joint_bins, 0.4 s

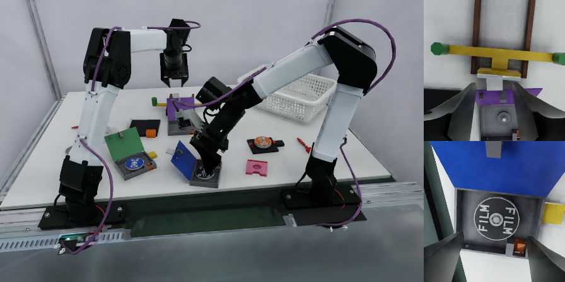R joints 62 84 46 -20 -10 -13, 133 -17 51, 8 54 -84, 98 -20 -3, 72. L joints -31 126 115 -37 -21 -23, 508 67 139, 71 0 -71, 0 -100 1, 45. Camera -575 52 607, 82 -9 -56, -11 -99 0

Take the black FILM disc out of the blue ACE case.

133 132 125 135 132 130 202 128 128 129 128 128 128 127
